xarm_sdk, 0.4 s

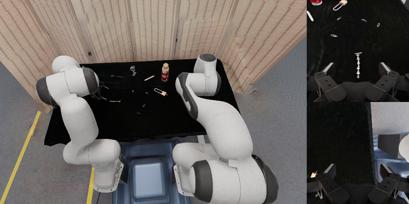R 319 -255 288, -5 -2 -100, -100 1 5, 85. L 471 327 100, 0 -70 -71, -100 -1 1, 85. Camera -198 -44 1131, 51 2 -86, 4 -100 0
right.set_servo_cartesian([319.3, -255.2, 287.8, 177.0, -1.2, -90.7])
right.set_gripper_position(849)
left.set_servo_cartesian([471.3, 326.9, 100.4, 179.6, -44.6, -89.4])
left.set_gripper_position(845)

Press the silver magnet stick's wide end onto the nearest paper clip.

right.set_servo_cartesian([319.2, -255.1, 287.7, 177.0, -1.2, -90.7])
left.set_servo_cartesian([466.6, 324.6, 111.6, 178.8, -44.9, -89.2])
left.set_gripper_position(850)
